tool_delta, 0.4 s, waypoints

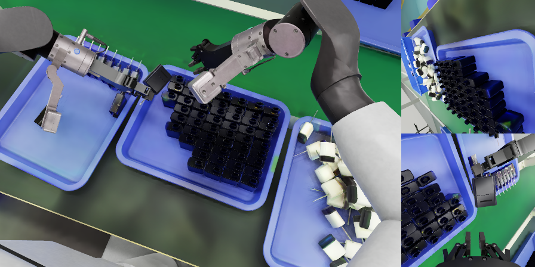R -6 569 371, -63 75 21, -54 -62 57, 13. L -120 606 319, 78 59 -20, -49 78 38, 11. Camera 763, 0 94 35, 100 0 0

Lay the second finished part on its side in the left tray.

R497504494499500500501 L508515486487490469489
